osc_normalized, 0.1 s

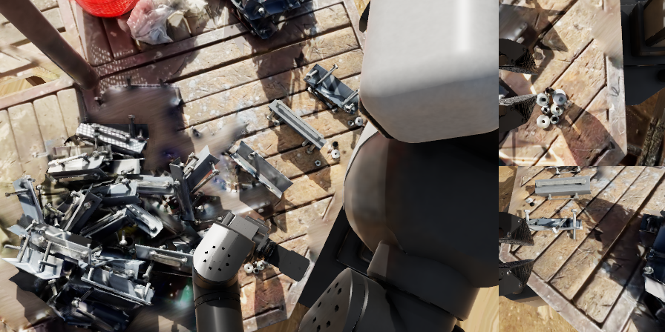R 157 -361 118, 4 50 -87, -18 -85 -50, 18. L 158 193 37, -14 -1 -99, 6 100 -2, 27. Camera 171 210 1165, 7 -15 -99, -90 -45 0

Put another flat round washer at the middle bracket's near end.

[0.000, 0.000, 0.000, 0.000, 0.000, 0.000, 0.61, 0.009, 0.034, -0.003, -0.001, -0.001, -0.008, 0.44]
